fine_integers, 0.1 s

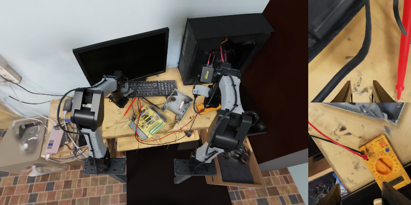R 291 -292 161, 8 7 -99, 96 -28 6, 44. L 344 180 33, 5 -2 -100, -62 -79 -1, 24. Camera -145 -8 893, 51 -1 -86, 1 -100 2
29103,-29167,16144,-25065,-18786,-1679,4424,34351,17953,3316,29650,-10209,841,2354

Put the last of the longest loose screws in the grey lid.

29105,-29167,16137,-25062,-18778,-1665,4401,34127,18611,2741,29740,-10244,378,2408
